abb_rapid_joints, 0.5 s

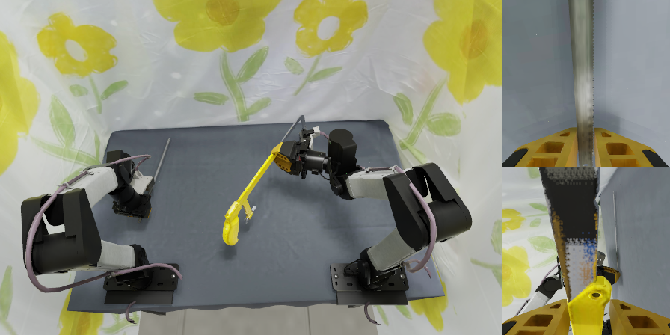R joints 19 91 30 44 -52 81, 304 -66 156, 30 94 -17, -13 -13 -98, 25. L joints 11 81 36 -46 1 20, 186 347 14, -1 -1 -100, -15 -99 1, 9. Camera -146 -14 872, 50 2 -87, 0 -100 -2
T_ROB_R: MoveAbsJ [18.6,91.3,30.4,44.0,-52.0,81.1], vmax, fine, tool0;
T_ROB_R: g_MoveTo 24.9;
T_ROB_L: MoveAbsJ [11.0,80.9,35.8,-45.9,0.5,20.1], vmax, fine, tool0;
T_ROB_L: g_MoveTo 9.2;

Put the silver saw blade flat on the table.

T_ROB_R: MoveAbsJ [18.4,98.9,33.2,62.6,-59.4,90.8], vmax, fine, tool0;
T_ROB_R: g_MoveTo 0.0;
T_ROB_L: MoveAbsJ [11.1,80.9,35.8,-45.9,0.6,20.1], vmax, fine, tool0;
T_ROB_L: g_MoveTo 0.0;
